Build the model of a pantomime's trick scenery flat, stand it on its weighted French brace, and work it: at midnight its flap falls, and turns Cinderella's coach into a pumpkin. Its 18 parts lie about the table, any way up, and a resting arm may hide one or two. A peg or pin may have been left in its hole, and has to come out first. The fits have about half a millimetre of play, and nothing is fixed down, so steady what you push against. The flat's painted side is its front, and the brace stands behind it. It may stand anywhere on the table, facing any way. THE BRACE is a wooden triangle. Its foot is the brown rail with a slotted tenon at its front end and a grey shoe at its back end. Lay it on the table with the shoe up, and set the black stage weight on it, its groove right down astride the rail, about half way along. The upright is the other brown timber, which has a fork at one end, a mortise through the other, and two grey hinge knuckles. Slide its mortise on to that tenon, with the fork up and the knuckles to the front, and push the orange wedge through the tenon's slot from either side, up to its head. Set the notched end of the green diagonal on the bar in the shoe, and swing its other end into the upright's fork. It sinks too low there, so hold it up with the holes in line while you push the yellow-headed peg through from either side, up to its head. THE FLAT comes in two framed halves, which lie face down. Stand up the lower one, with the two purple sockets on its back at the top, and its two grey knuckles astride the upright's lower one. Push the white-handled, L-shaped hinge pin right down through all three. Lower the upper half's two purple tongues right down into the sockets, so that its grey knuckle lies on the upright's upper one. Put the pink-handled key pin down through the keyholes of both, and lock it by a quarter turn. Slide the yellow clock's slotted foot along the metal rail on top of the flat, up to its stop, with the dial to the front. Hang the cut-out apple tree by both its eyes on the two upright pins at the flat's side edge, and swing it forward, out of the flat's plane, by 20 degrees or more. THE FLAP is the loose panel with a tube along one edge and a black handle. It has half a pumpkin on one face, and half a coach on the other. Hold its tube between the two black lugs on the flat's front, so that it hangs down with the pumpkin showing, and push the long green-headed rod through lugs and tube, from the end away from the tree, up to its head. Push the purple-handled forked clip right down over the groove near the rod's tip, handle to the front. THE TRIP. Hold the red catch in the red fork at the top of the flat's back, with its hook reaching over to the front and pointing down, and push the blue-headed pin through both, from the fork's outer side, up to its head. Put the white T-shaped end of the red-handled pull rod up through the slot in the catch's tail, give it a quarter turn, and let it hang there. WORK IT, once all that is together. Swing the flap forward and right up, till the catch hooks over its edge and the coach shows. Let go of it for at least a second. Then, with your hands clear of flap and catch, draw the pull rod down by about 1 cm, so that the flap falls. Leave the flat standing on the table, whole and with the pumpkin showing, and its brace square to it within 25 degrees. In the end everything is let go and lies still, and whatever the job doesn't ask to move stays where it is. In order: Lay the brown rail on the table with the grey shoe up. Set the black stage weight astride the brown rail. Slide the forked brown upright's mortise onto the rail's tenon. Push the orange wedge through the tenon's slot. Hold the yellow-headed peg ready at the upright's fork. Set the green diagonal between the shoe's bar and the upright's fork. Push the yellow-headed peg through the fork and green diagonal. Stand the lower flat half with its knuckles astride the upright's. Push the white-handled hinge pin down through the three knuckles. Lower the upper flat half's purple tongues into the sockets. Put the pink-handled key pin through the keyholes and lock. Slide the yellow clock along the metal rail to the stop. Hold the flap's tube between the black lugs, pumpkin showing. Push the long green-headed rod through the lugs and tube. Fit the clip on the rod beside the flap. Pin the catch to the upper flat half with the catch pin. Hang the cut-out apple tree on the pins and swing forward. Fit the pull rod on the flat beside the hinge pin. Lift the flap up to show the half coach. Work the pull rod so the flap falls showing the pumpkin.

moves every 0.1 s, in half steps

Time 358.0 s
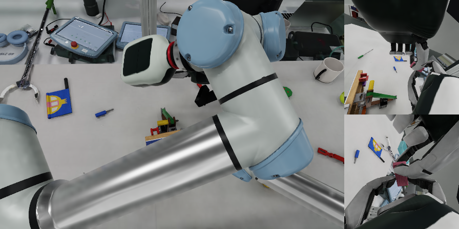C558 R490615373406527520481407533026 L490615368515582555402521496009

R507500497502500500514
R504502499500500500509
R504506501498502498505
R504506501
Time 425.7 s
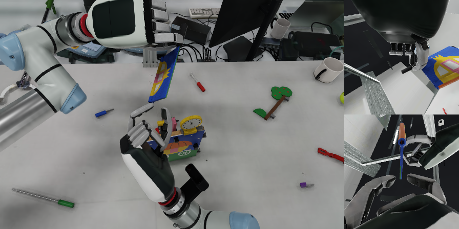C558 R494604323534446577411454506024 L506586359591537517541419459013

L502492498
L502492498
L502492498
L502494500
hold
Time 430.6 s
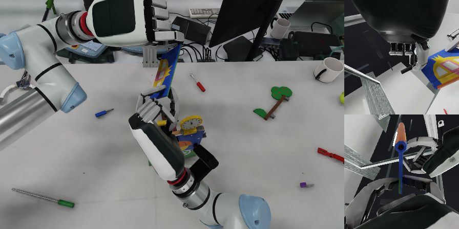C558 R499596333532447578412453505004 L507585359592536517540418458014

L494502499500500500515
L490502500500500500515
L492502500500500500509
L496498501500500500505
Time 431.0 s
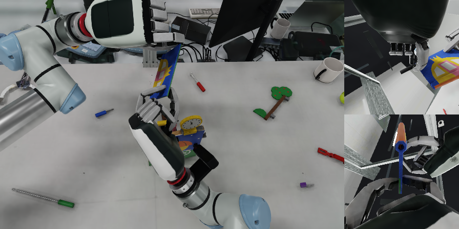C558 R499596333532447578412453505004 L506585359592536517540418458022

L498498502
L498498502
L497498503
L497498503
L497498503
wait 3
L486494497
L475488494
L459482491
L453480491
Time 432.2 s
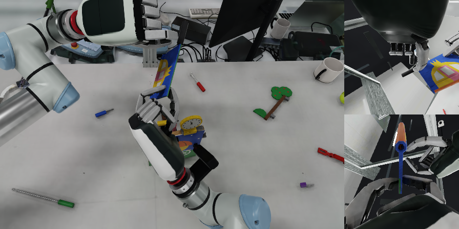C558 R499596333532447578412453505004 L501583358592536517540418458022

L457482492
L466486494
L484494496
L493496496
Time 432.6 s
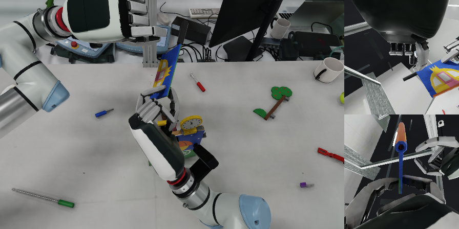C558 R499596333532447578412453505004 L495581358592536517540418458022

L500498498
hold
hold
hold
L506490491504498491500
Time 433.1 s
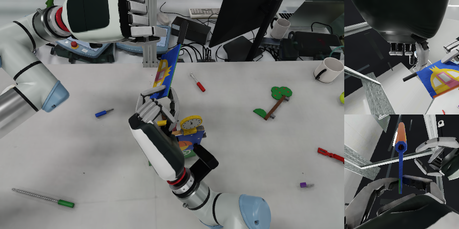C558 R499596333532447578412453505004 L495581357592536517540418458023

L512478482506498481500
L516454458511496461500
L516438446512494447500
L498420436510486430500
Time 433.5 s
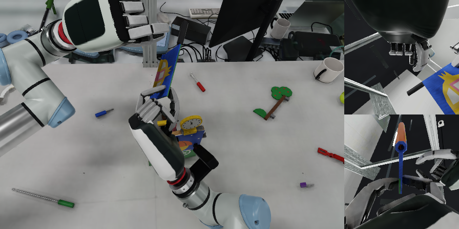C558 R499596333532447578412453505004 L497572351597510523520414454023

L482410436506482421500
L449416445496476419500
L432428458490472420500
L402452480478468425500
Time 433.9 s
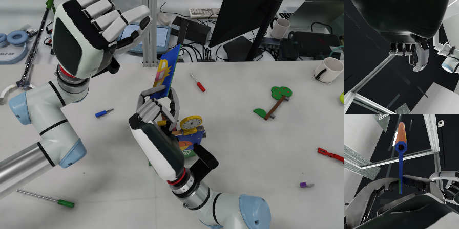C558 R499596333532447578412453505004 L490558342588468535486412455023

L389470493471466428500
L376500513463468438500
L374520523459468446500
L375544535456472457500
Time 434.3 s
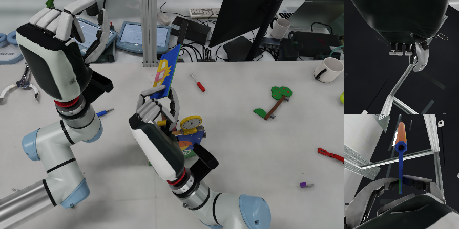C558 R499596333532447578412453505004 L468556344559447561458415468023

L379558538456474461500
L386574540454478469500
L390582541453480473500
L397594540452482479500
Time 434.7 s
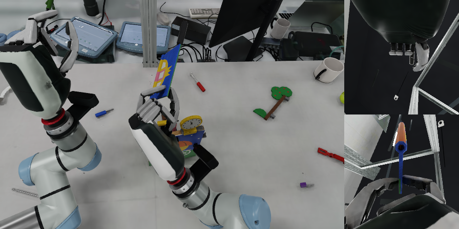C558 R499596333532447578412453505004 L444570353535461585443419487023

L401602539451484481500
L408610534450488485500
L413614531450490487500
L423624523449492490500
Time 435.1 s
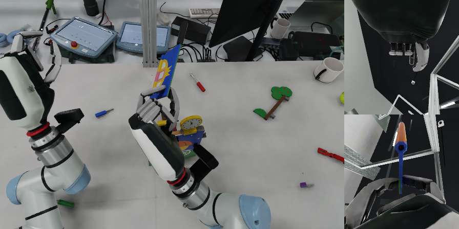C558 R499596333532447578412453505004 L427590359525487596435424507023

L430628519446494494500
L439634509445498498500
L446636504445500498500
L457642490447504500500
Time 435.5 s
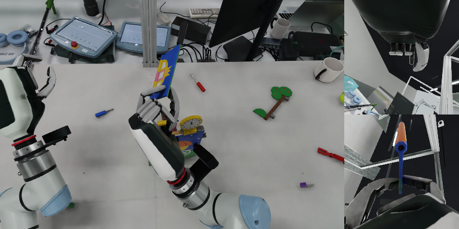C558 R499596333532447578412453505004 L416611361523516596433431528023

L465642484446506502500
L475640466445512506500
L483638457445514508500
L495634441446520512500
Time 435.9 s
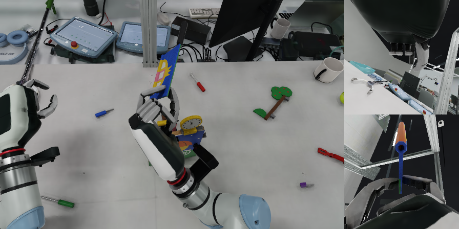C558 R499596333532447578412453505004 L411640355528552580439445557023

L501632433448522513500
L509620416449526515500
L513614407451530516500
L518598393455534516500
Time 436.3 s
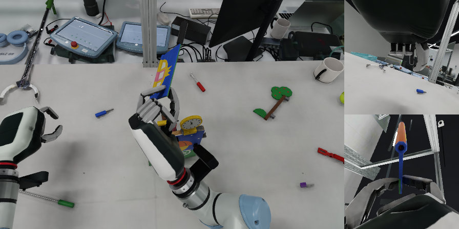C558 R499596333532447578412453505004 L412662340534577554456462581023

L519592388457536517500
L522576376461540518500
L523566370463542516500
L523550364468546515500
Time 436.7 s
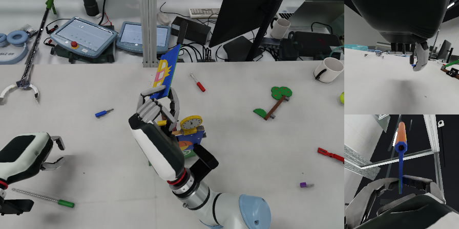C558 R499596333532447578412453505004 L415675321534590528478479595023

L521540363470548516500
L519526371476546515500
L515516380479542512500
L512508404486534509500
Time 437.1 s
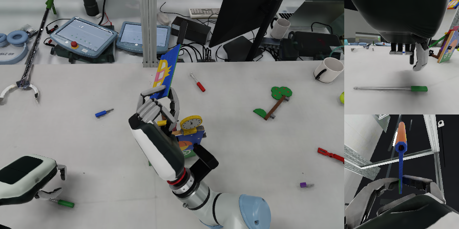C558 R499596333532447578412453505004 L419681295530596501510496599023

L508502420488530508500
L506500446495520505500
L503498462496514501500
L502498482498506500500
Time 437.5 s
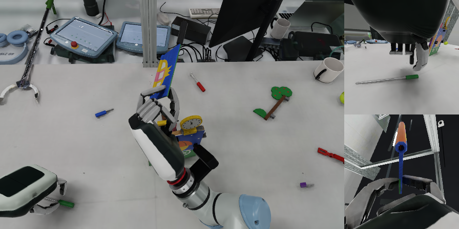C558 R499596333532447578412453505004 L419681286527596493523500597023

L502498492
hold
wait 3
L504512499500498502500
L508524500
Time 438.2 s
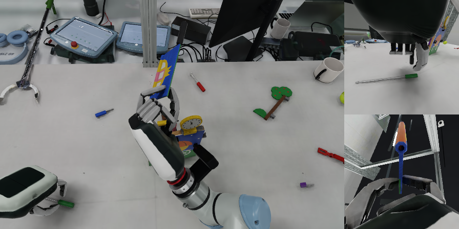C558 R499596333532447578412453505004 L420682285526596493523501597023

L515536499502496502500
L515538499502496502500
L515538497
L511540498
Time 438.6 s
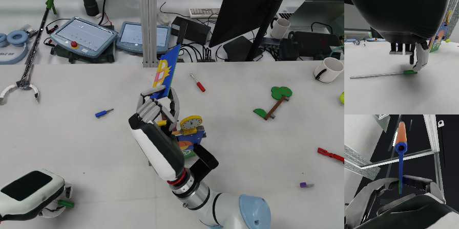C558 R499596333532447578412453505004 L422689285525597494521501598023

L509534498
L507526497
L504516499
L504514499
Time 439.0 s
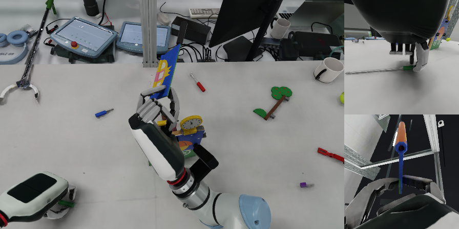C558 R499596333532447578412453505004 L423693285525597494521501598023

L504508499
L502504498
hold
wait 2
L502502500500498500495
